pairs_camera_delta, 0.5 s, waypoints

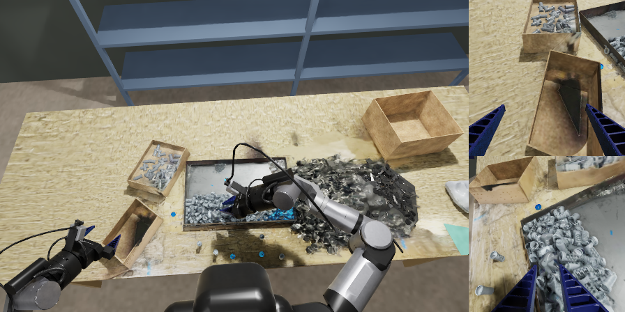R -42 189 1047, -80 25 55, 25 -69 67, 30. L -446 263 977, 27 -39 88, 95 25 -19, 103. Camera 1105, -2 -48 -88

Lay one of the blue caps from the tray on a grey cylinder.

R: position x=+13 y=-100 z=+101 rotation rx=-0.8 ry=+34.3 rz=-2.3 grip=+1 | L: grip=+1
